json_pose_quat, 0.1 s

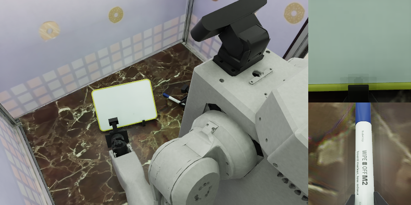R 414 -217 15, 69 26 -67, 34 -94 -1, 15. L 466 172 14, 75 -27 -61, -33 -94 0, 13. Camera -86 367 1030, 47 -37 -80, -59 -81 2
{"right": {"position": [0.414, -0.217, 0.015], "rotation": [0.072, -0.901, -0.157, -0.397], "gripper": 0.015}, "left": {"position": [0.466, 0.172, 0.014], "rotation": [0.075, 0.883, -0.151, 0.438], "gripper": 0.013}}

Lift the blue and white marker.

{"right": {"position": [0.414, -0.218, 0.015], "rotation": [0.071, -0.901, -0.158, -0.398], "gripper": 0.000}, "left": {"position": [0.466, 0.173, 0.014], "rotation": [0.076, 0.883, -0.151, 0.438], "gripper": 0.000}}
